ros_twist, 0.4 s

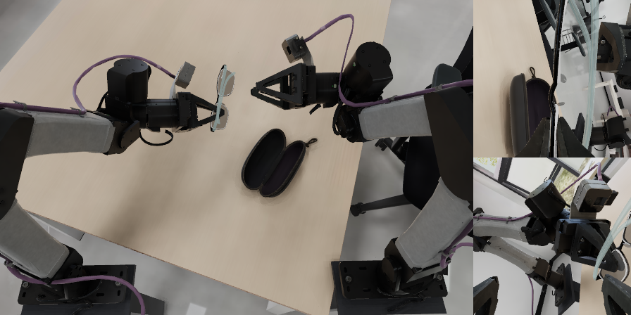R 309 -54 239, -3 100 4, 51 5 -86, 75. L 317 30 153, 19 -94 -28, -39 -33 86, 4. Camera -77 -2 727, 45 -1 -89, -2 -100 0

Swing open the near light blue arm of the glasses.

right_twist: {linear: {x: -0.001, y: 0.002, z: -0.001}, angular: {x: -0.01, y: 0.01, z: -0.01}}
right_gripper: {position: 0.075}
left_twist: {linear: {x: 0.003, y: 0.001, z: 0.000}, angular: {x: -0.02, y: 0.01, z: 0.00}}
left_gripper: {position: 0.000}
